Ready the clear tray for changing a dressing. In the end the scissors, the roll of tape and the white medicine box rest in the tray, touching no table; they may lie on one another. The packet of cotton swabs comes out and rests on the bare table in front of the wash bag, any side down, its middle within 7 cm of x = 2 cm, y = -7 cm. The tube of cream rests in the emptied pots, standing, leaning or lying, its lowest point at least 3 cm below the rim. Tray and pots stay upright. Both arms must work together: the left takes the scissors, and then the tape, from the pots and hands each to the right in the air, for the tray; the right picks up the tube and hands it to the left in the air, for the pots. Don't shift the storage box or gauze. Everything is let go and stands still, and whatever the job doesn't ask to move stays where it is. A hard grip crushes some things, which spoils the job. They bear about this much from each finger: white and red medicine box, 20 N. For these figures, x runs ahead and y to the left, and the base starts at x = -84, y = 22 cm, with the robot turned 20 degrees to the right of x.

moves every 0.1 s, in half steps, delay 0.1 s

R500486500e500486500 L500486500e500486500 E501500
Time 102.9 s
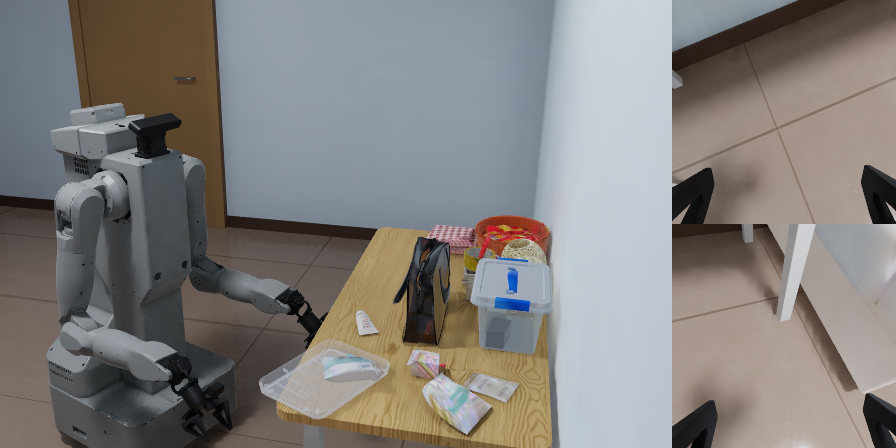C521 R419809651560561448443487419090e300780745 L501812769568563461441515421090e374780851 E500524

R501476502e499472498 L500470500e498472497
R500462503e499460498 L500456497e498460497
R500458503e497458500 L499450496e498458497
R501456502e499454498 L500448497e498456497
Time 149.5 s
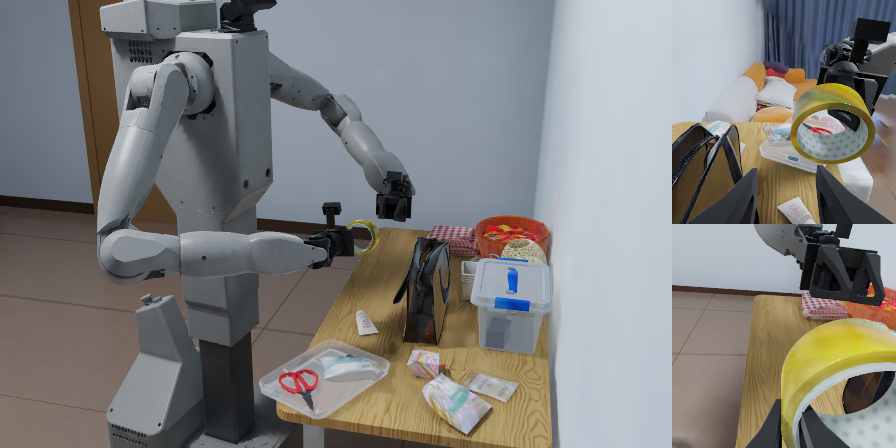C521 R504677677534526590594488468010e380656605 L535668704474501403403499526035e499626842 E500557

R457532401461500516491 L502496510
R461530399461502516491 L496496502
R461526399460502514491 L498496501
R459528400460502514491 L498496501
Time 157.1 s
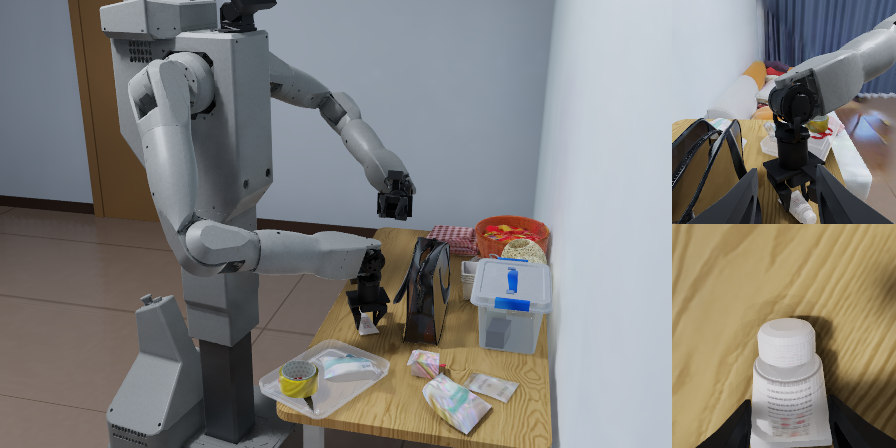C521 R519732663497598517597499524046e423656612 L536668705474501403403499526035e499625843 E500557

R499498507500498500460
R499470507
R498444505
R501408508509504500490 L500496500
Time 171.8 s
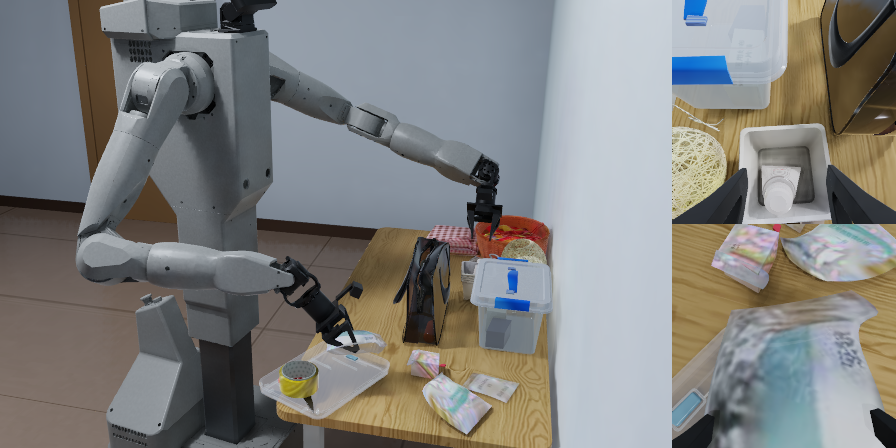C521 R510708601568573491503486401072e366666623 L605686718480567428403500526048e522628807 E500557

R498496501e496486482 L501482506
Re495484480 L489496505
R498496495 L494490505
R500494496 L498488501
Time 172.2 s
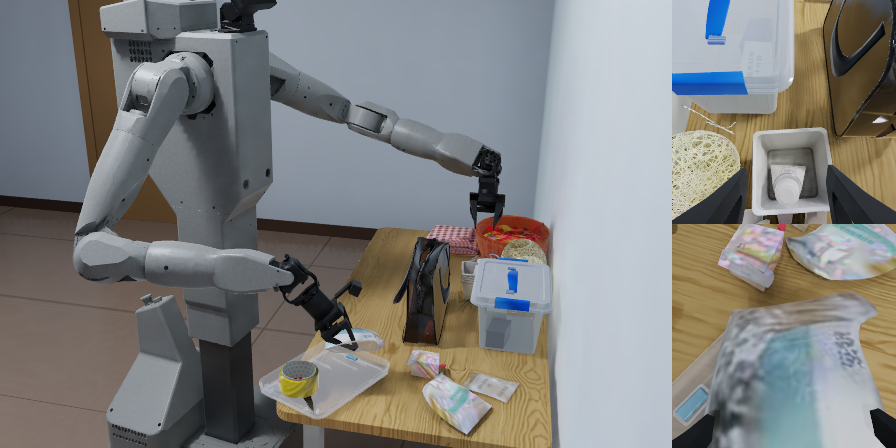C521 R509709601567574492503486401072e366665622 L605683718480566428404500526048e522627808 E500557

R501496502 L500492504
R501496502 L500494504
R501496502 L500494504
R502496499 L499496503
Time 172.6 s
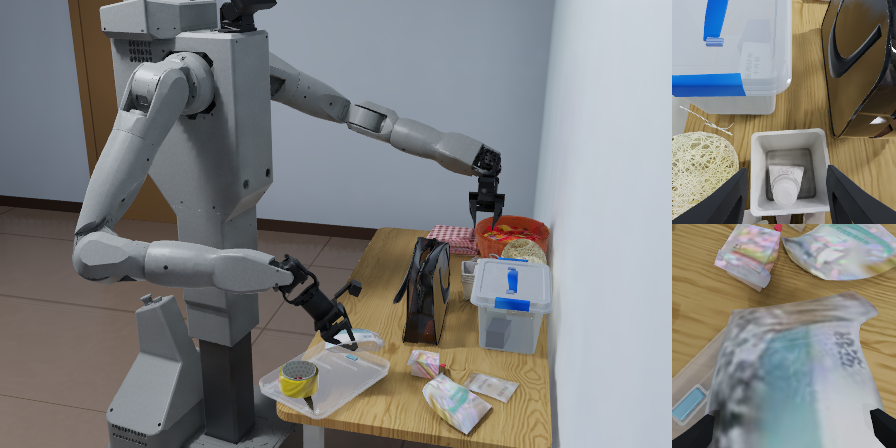C521 R509709601567574492503487401072e366665622 L605682718480567428403500526048e522627809 E500557

R500496500 L499496503
R500496500 L501496502
L501494502
L500496500
hold
R500496500
R500496500 L500496500
R500496500 L500496500
R500496500
R502498523 L500496500
R506500548500502500490 L500496500
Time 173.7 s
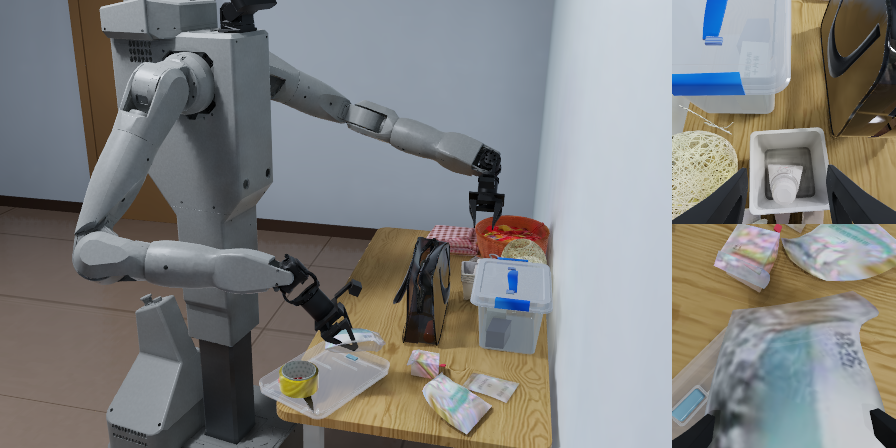C521 R510709602567573490502485401072e366666624 L605682719480567428403500526048e522627809 E500557

R510500585502504499490 L500496500
R517502613504504498490 L500496500
R516506627504504500490e512532569 L500496500
R514504623504506500490e515530570
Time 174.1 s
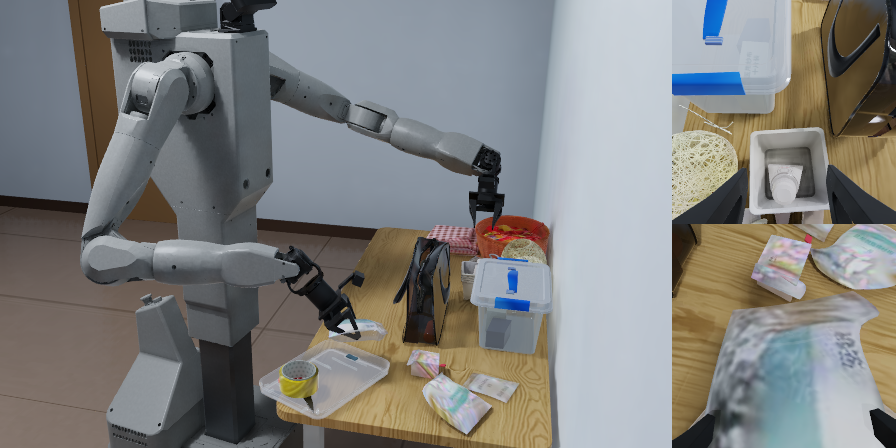C521 R512710619567573488499485401071e368670632 L605682719480567428403500526048e522627809 E500557

R516498616 L500496500
R518496613502506499490
R517500615502506499490 L500496500
R516502622504506500490
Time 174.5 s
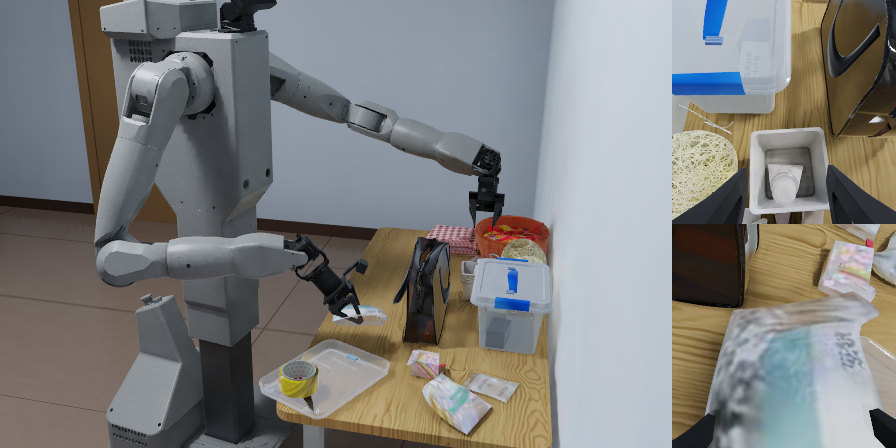C521 R515711640567573485495485401071e371676647 L605682719480567428403500526048e522627809 E500557

R515500620504506500490 L502496499
R516500618502506499490e520514583 L502496499
R515516601e516508565
R513534582504504500490
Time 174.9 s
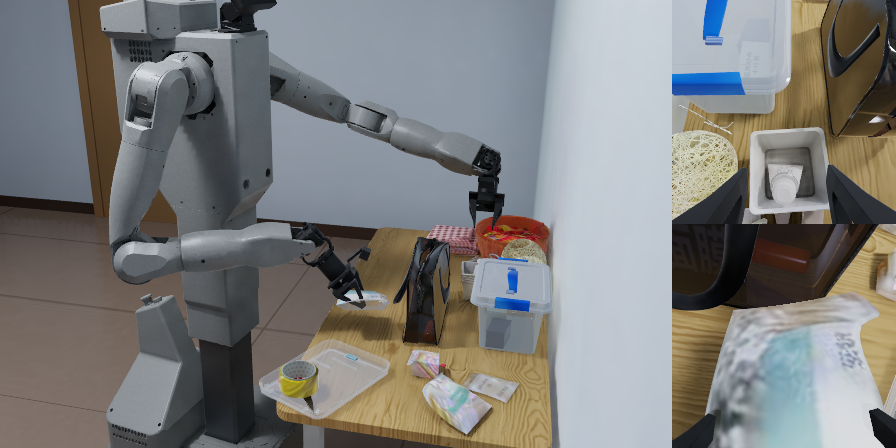C521 R518714665566573484492486401071e374680663 L605682719480567428403500526048e522627809 E500557

R507550539
R502556519
R500552509e502496490
R498546501e503496483
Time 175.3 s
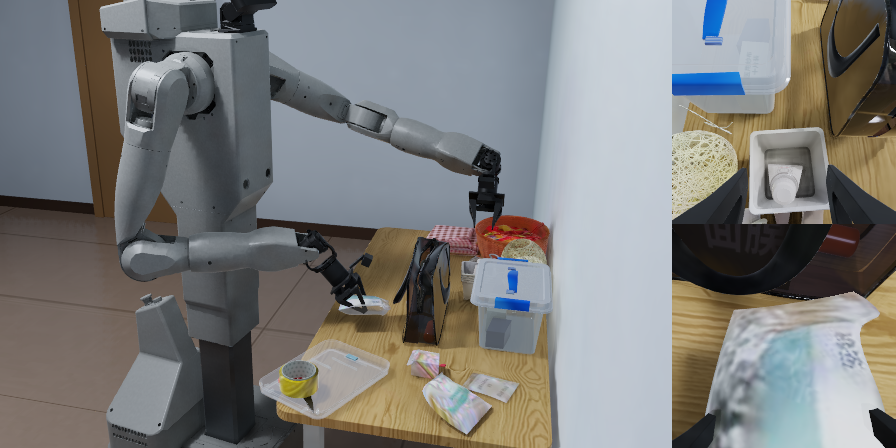C521 R519724669566574483489487401071e375681668 L605682719480567428404500526048e522627809 E500557

R498524496498498501514
R502500495497500499514
R505488498499500498513
R503490501
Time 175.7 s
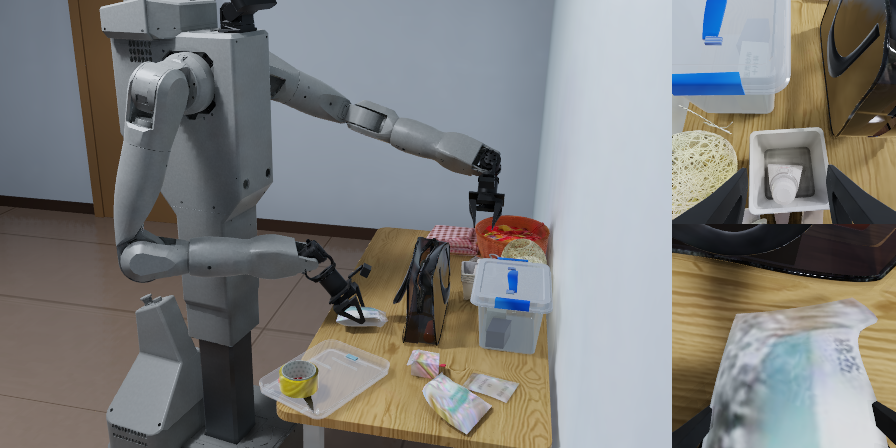C521 R518728669565574483490486401084e375681666 L605682719480567428404500526048e522627809 E500557

R502466499
R502442499
R504418474503504501500
R504412450503506503500e511496475
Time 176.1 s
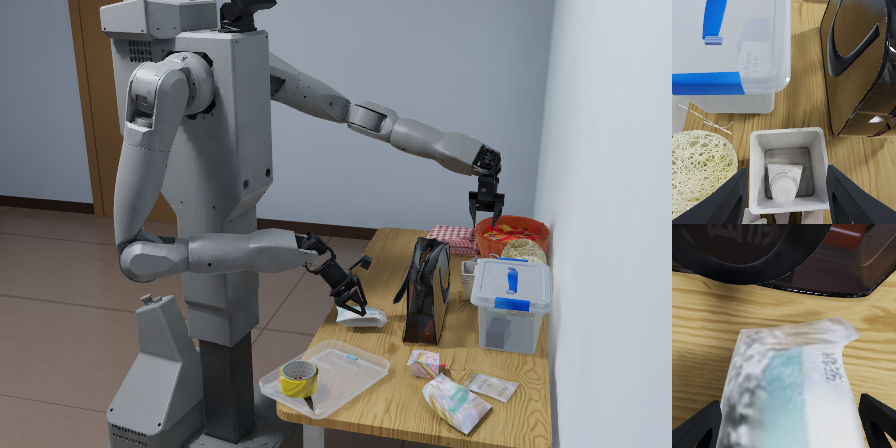C521 R518717666564575483489488401084e376680663 L605682719480567428404500526048e522627809 E500557

R505438414504510505500e516492444
R508466393506512504500
R511488370504516509500
R514492373504514509500e534472377
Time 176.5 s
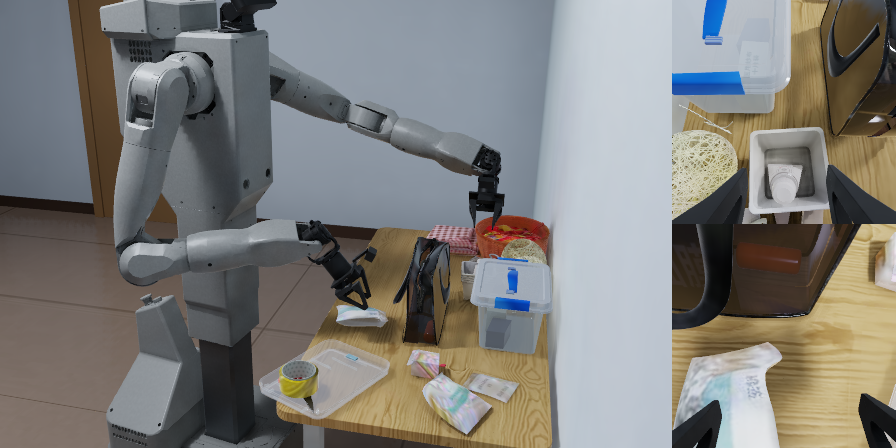C521 R520711649561577482480493402084e380679653 L605682719480567428404499526048e522627809 E500557

R535490379504514509486
R549488376503516507486 L499496498
R570486398506516508493e586470423
R581486412508516507500e598466431 L500496500
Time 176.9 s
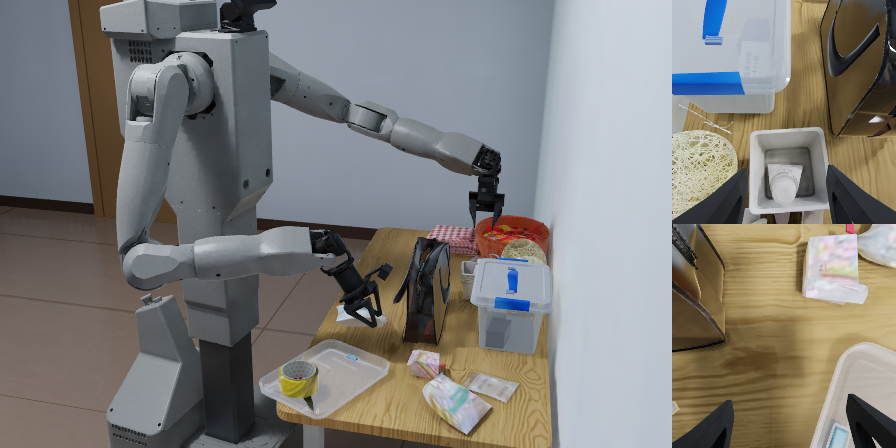C521 R527711628554582481471497404069e391675635 L605682719480567428404499526048e522627809 E500557

R594486417508516507500e613466444
R605484412508518507500e624464459 L500496500
R595482428507514506500e610464465 L499496498
R581482447506512504500e593464473
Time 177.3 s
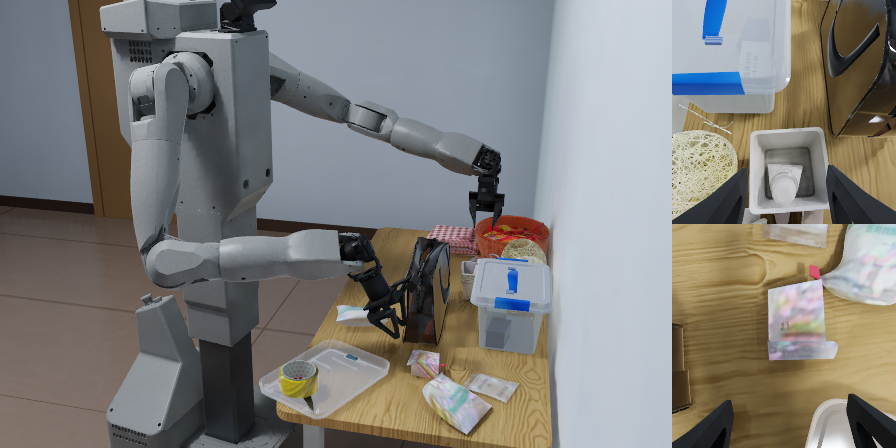C521 R542711615547586480463499407069e406670627 L605682719480567428404499526048e522627809 E500557

R550484475503506501500e557476485
R521486493
R502498504
R496504506
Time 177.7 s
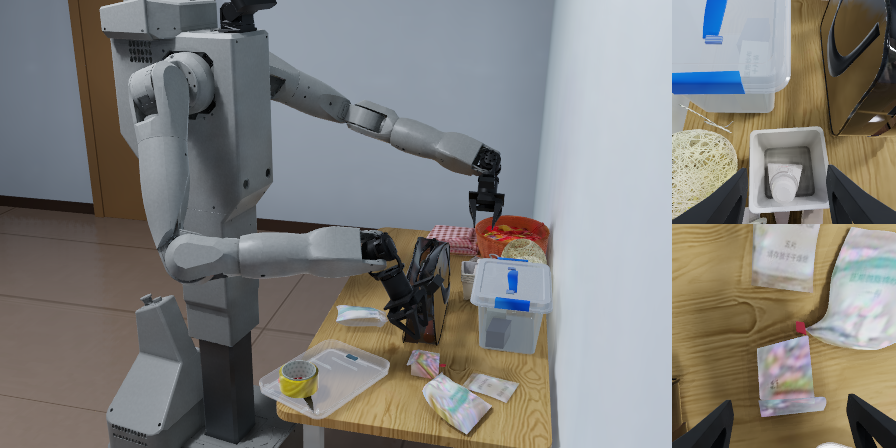C521 R549708611547586480460500408069e415667624 L605682719480567428403499526048e522627809 E500557

R498502505
R498500505
R500498504
R500498504
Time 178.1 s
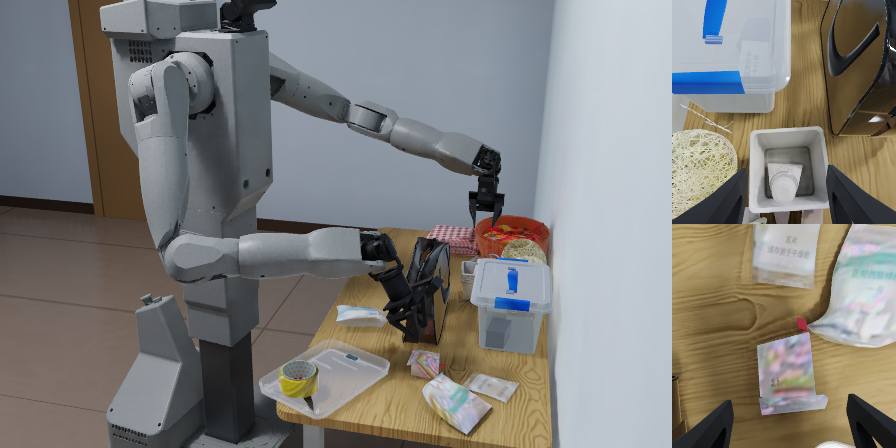C521 R549709612547586480460500408069e415667624 L605682719480567428403499526048e522627809 E500557

hold
hold
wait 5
R505508498504500509500
R514520496508500518500
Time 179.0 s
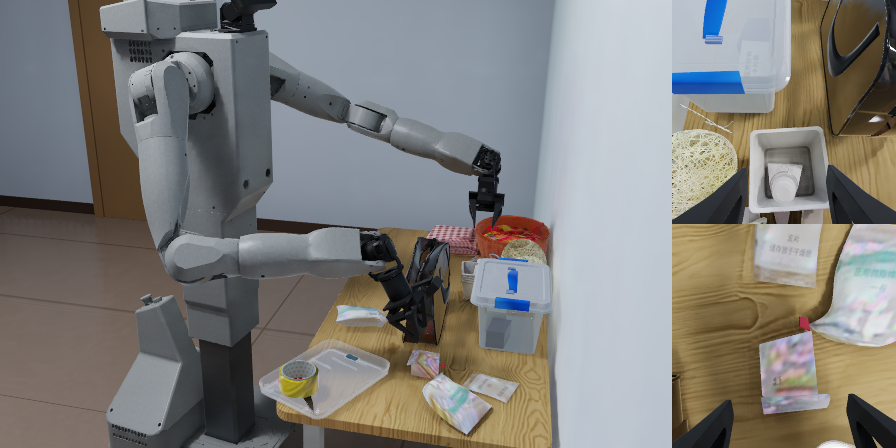C521 R548712613542589483460501408069e419665622 L605682719480567428403499526048e522627809 E500557

R523530492511500528500e571440444
R532520479509500529500e589420431 L500496500
R535530460505502524500e585424446 L501496502
R534550454503504521500e582436467
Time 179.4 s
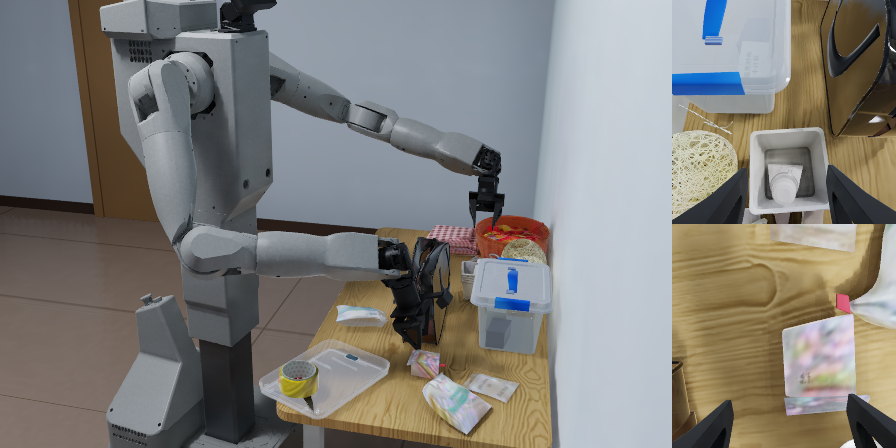C521 R552720614528596490462501408069e429658617 L605682719480567428404499526048e522627809 E500557

R525542464502504514500e563450478
R522534472
R524532485
R515524495
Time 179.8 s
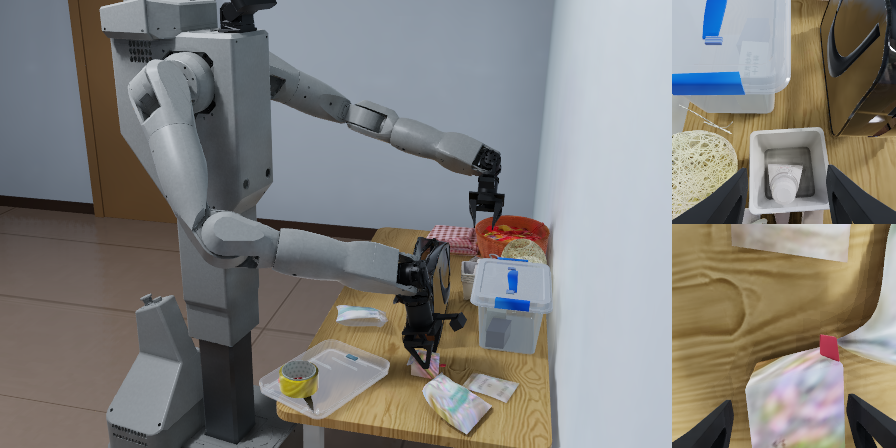C521 R556728610523597490460500408069e437652614 L605682719480567428404499526048e522627809 E500557

R506510499e514474483
R504498498499500498495e507474477
R507484486499500498495
R504484480499502498492 L500496500
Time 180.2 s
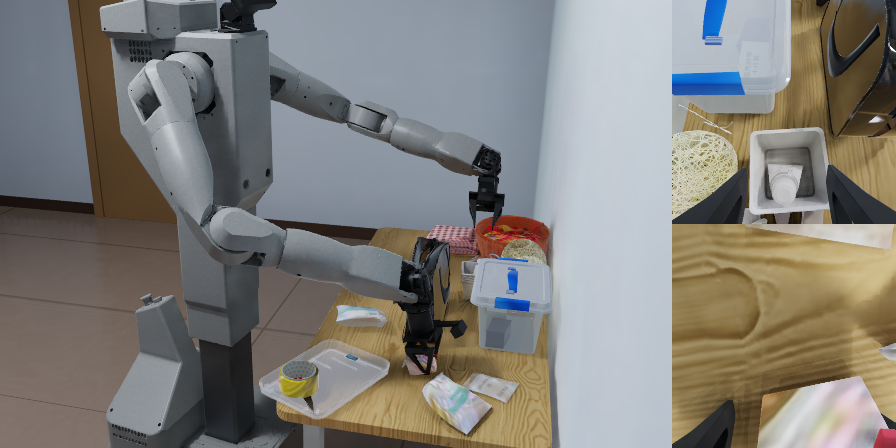C521 R556731612523597491461501408064e439650614 L605682719480567428404499526048e522627809 E500557

R499492489499500498492
R501494493500500500492
R498496492500500500492
R501496497500500500492
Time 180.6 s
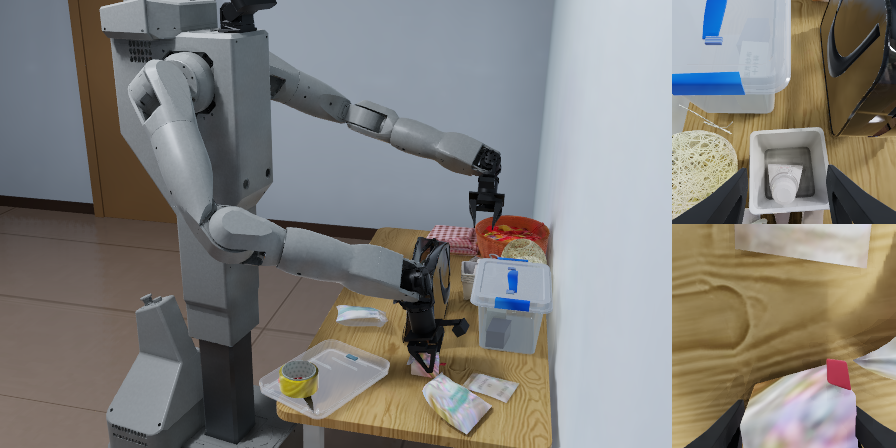C521 R556731611523597491461500408051e439649613 L605682719480567428404499526048e522627809 E500557

R500496500500500500492
R500496500500500500492 L499496498
R500496500500500500494
hold
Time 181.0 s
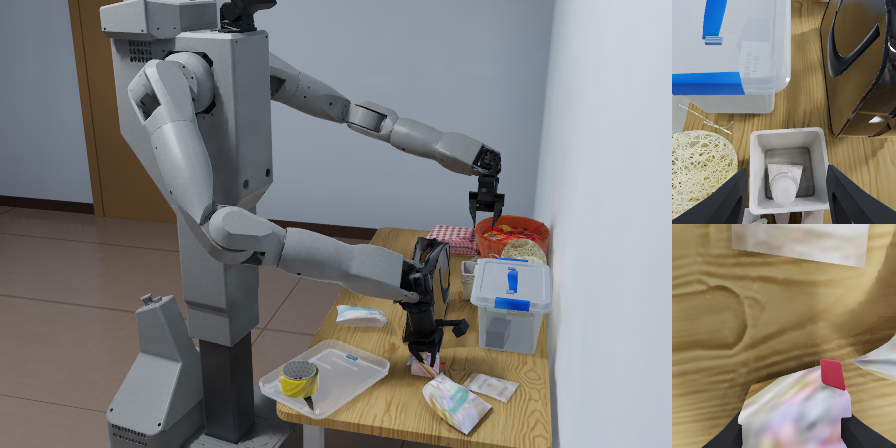C521 R556731611523597491461501408041e439649613 L605682719480567428404499526048e522627809 E500557

hold
L500496500
hold
R500476500
R500454500
R500432500 L500496500
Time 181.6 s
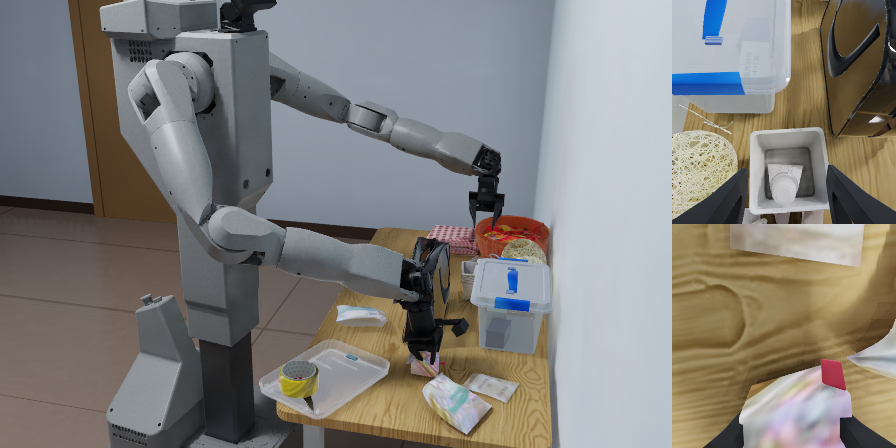C521 R556728611523597490461500408041e438648611 L605682719480567428404499526048e522627809 E500557

R501422497e493462457
R501432497e498454452
R506434489 L500496500
R509454485
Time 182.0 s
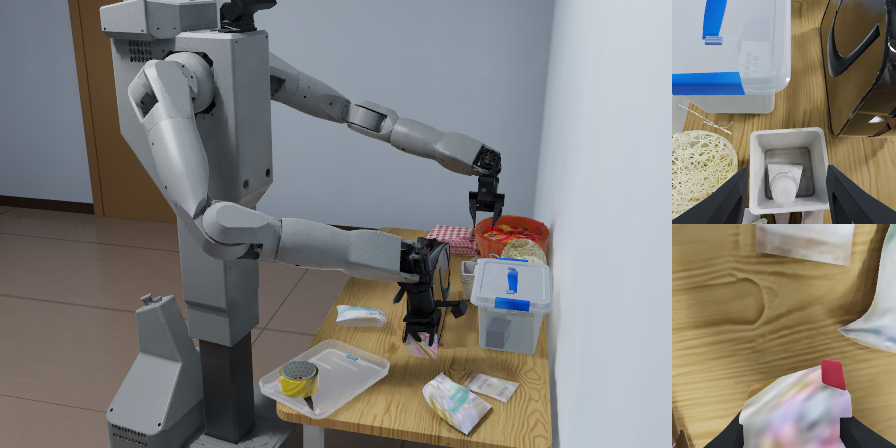C521 R555716611522597491461500408041e437644606 L605682719480567428404499526048e522627809 E500557

R505480496e501484488 L500496500
R502496504
L500496500
R502494499 L500496500
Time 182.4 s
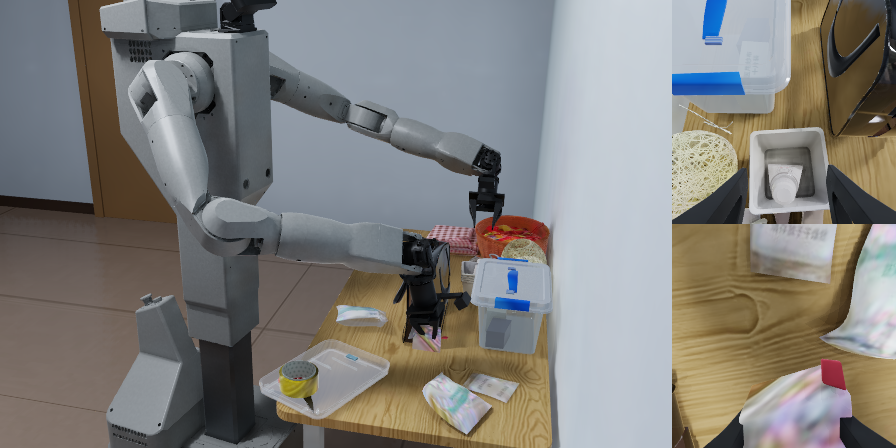C521 R556714610523597490461500408041e437642604 L605682719480567428404499526048e522627809 E500557

R502494499
R500496500
R500496500
R500496500 L500496500
R500496500
R500496500
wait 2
R474496496
R448496493500498500500
R426498483498496501500e437472445
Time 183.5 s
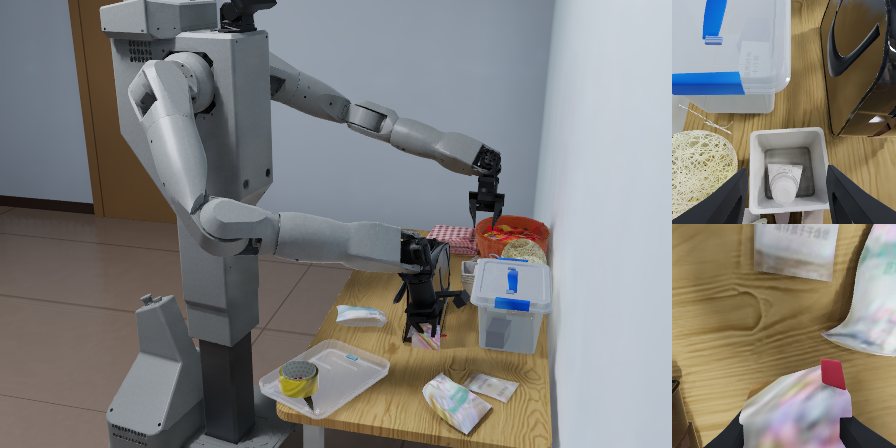C521 R553711612525596491463501407040e433641601 L605682719480567428403499526048e522627809 E500557

R416504475e434462438
R418496469498498501500
R459480473
R455488483499498498500
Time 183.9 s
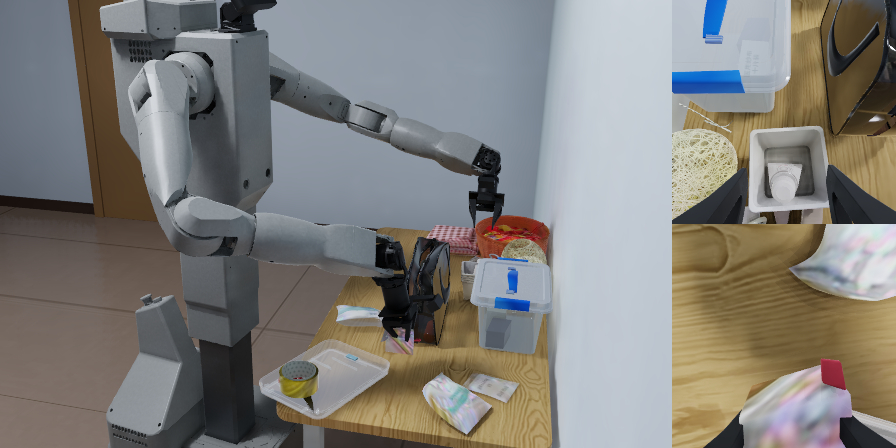C521 R538713607524597491464500407040e422636592 L605682719480567428403499526048e522627809 E500557

R441496492500496500500e459454457
R424496493e446444450
R445492475496498502500
R460476465
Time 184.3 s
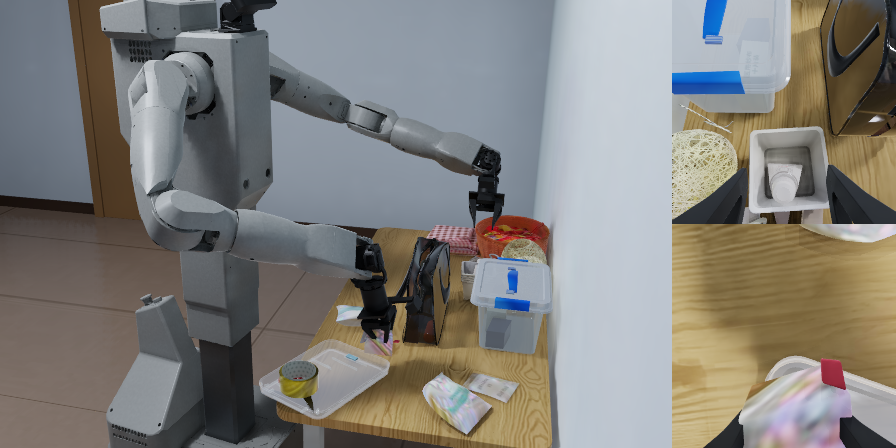C521 R525714607523597492466500406040e413631585 L605682719480567428403499526048e522627809 E500557

R449482479499496498500
R429492493502494499500e446454468
R444500484e463456473
R451512479
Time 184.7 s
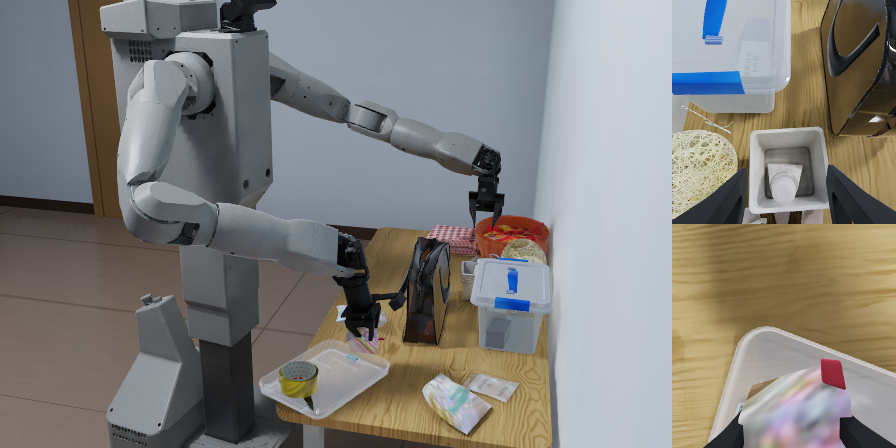C521 R513715605523597493469500405040e404625580 L605682719480567428403499526048e522627809 E500557

R463514482498498496500
R464518492
R468540493
R483558497
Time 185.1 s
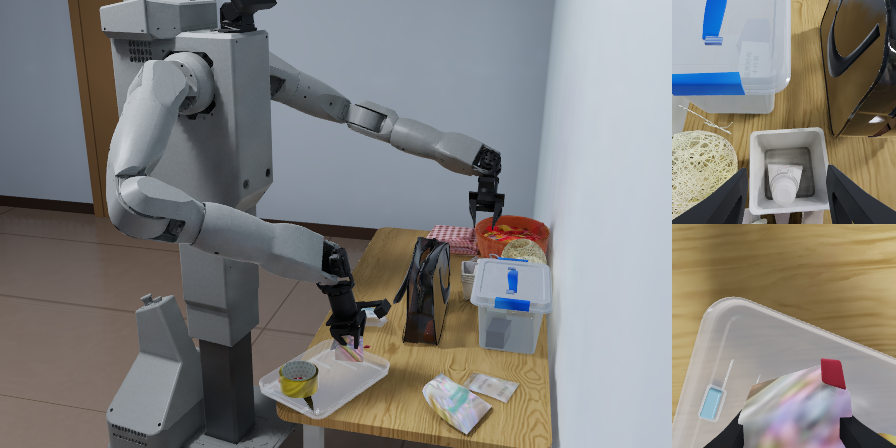C521 R508719601526596492469500405040e400624579 L605682719480567428404499526048e522627809 E500557

R496558500 L500496500
R502552508
R502528510501500502522
R503506507500500500522
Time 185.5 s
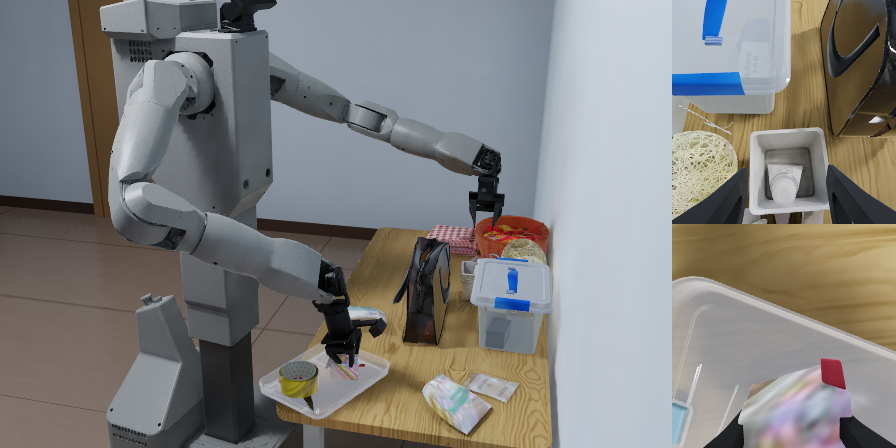C521 R507728602525597492469500405049e400626580 L605682719480567428404500526048e522627809 E500557

R501496502500498500513e509486496
R500494500e508484494
R505488498
R507486497
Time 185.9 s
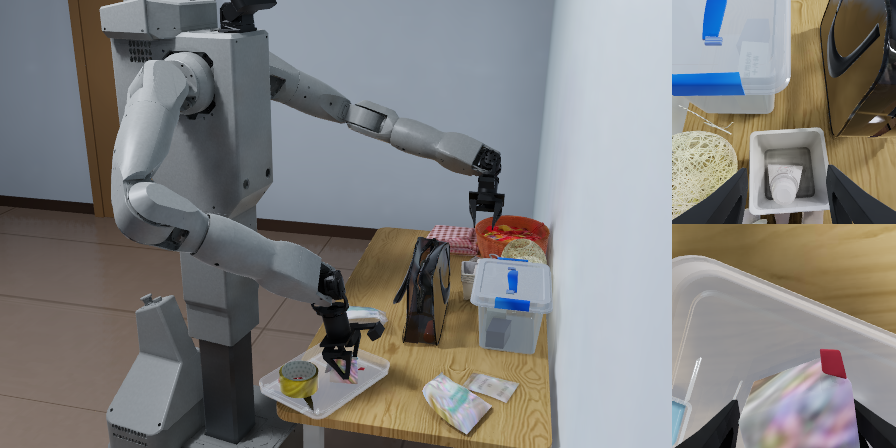C521 R507728602524597493470500405062e401625580 L605682719480567428404500526048e522627809 E500557

R504472498
R502456499
R503426497
R505408491
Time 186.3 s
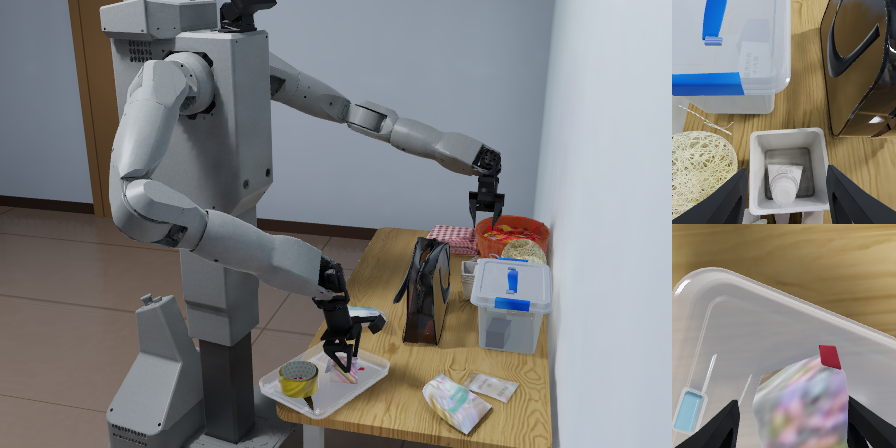C521 R507721603524597493469501405062e400622578 L605682719480567428404500526048e522627809 E500557

R503402492 L500496500
R503406492
R500426496
R501444497
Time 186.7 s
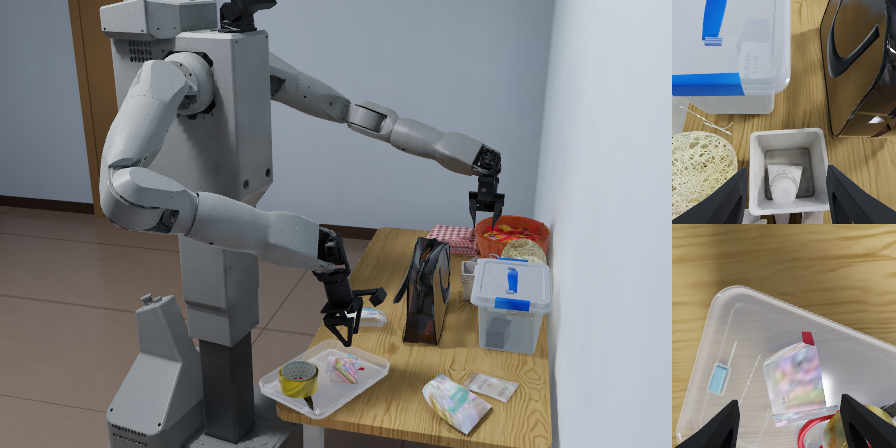C521 R508704602525597493469501405062e397616575 L605682718480567428404500526048e522627809 E500557

R499470498e503474492
R501488497e506480495
R503492497
R509488496
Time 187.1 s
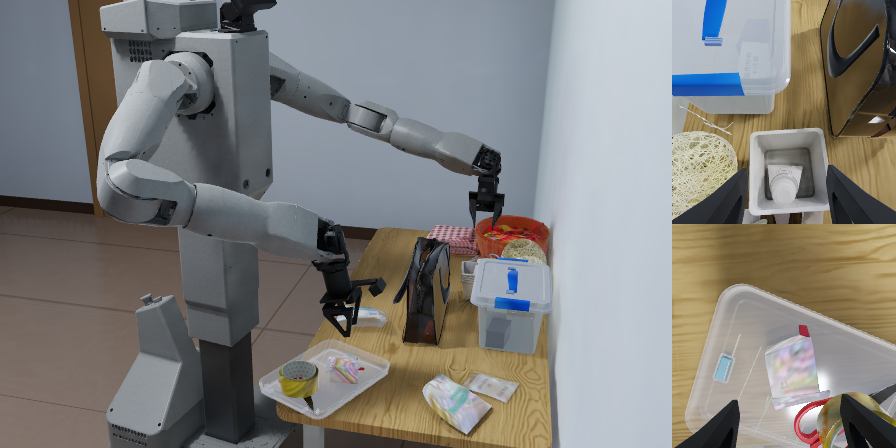C521 R507701602524597493470500405062e397613574 L605682718480567428404500526048e522627809 E500557

R502496499 L503496501
R502496499
R502496499
R502496499
